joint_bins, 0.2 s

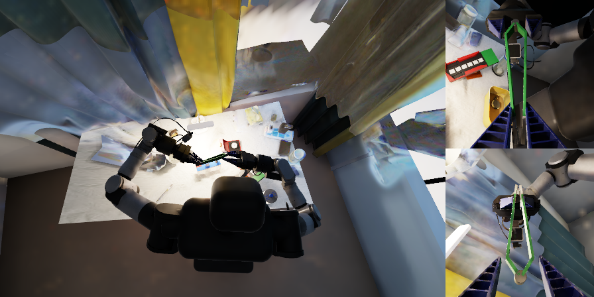R joints -13 -38 18 -109 50 -53 -135, 310 11 323, 8 99 8, -73 1 68, 48. L joints -36 65 -30 -87 143 86 138, 284 120 293, -30 -92 -24, -71 5 70, 18. Camera 42 21 1297, 30 0 -95, 3 -100 1

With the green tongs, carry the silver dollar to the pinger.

128 132 128 127 133 129 131 14 132 122 138 128 121 132 123 0
